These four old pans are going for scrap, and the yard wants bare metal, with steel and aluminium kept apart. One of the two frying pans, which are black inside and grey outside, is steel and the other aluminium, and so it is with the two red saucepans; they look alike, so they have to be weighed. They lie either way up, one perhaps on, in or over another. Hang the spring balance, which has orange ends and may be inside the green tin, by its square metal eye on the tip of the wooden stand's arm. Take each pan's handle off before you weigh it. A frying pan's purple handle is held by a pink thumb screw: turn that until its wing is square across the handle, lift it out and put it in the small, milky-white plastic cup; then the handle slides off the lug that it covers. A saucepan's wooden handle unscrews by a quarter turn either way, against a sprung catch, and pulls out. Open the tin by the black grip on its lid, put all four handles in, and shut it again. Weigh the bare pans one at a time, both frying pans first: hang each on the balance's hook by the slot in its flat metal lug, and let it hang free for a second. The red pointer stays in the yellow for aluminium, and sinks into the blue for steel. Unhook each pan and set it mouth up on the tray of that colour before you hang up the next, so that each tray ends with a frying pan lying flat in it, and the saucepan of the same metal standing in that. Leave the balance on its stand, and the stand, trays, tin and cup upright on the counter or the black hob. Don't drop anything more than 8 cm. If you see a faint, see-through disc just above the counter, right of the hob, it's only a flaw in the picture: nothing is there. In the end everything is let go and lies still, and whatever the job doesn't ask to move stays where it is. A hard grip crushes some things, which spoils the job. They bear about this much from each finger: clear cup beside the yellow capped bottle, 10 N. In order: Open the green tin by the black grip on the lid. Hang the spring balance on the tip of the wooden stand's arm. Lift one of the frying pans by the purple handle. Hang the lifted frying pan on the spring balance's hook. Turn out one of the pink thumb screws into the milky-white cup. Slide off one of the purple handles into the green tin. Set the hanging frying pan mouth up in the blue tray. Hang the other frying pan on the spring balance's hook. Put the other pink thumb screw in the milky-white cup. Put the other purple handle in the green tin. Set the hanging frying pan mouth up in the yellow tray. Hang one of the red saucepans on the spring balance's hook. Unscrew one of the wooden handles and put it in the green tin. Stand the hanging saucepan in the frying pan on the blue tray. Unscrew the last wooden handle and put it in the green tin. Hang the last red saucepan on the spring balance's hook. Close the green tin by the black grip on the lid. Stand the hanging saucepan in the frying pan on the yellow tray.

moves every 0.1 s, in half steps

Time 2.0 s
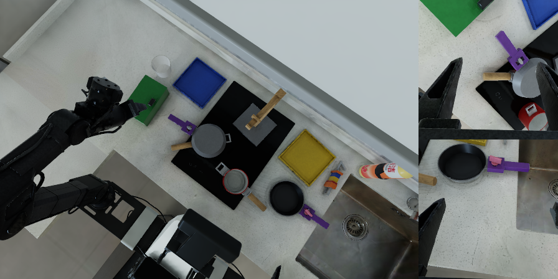C580 R563681181548545575585498447102 L443671305523590537588465531069

L511526541475472502495
L511528541476472504500
L510532539476470504494
L510534539476470504495
L504540538477470506494
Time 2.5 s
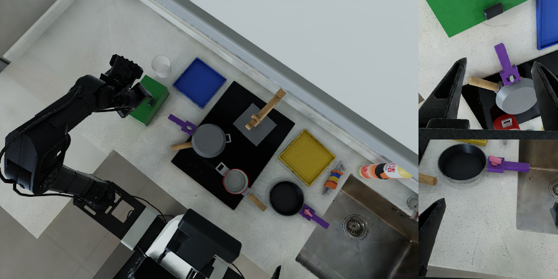C580 R563681181548545575585498447102 L446680315512597521577477559060

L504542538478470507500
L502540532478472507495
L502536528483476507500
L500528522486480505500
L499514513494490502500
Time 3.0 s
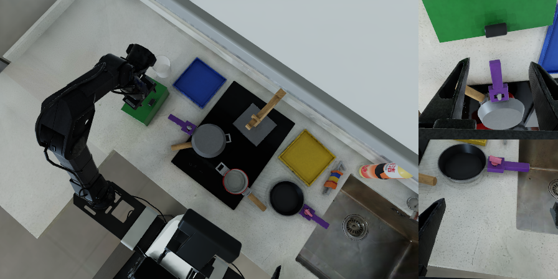C580 R563681181548545575585498447102 L447690321504600507564492576055

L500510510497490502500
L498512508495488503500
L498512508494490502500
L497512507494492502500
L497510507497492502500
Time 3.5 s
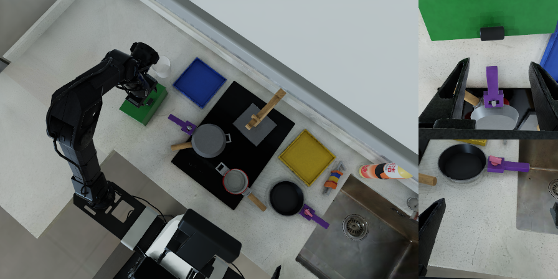C580 R563681181548545575585498447102 L447693323502600503558497581055

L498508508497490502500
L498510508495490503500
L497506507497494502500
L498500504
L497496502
